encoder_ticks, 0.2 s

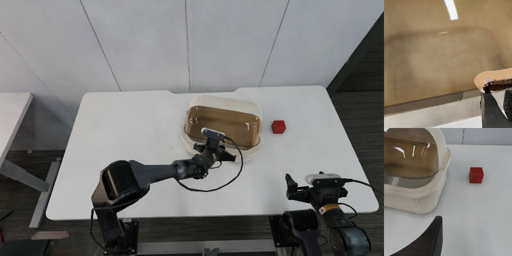R joints 2 -1 -29 -6 62 1, 112 -322 277, 86 -2 -51, 0 -100 3, 99. L joints -64 107 -62 81 23 -110, 291 -78 168, 64 -41 -65, -44 -89 14, 15. Camera -112 33 959, 53 0 -85, -4 -100 -2
2072,2042,1720,1981,2753,2064,99,1324,3261,1339,2973,2314,792,15

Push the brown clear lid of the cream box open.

2072,2042,1720,1981,2753,2064,99,1334,3254,1296,2875,2330,896,14
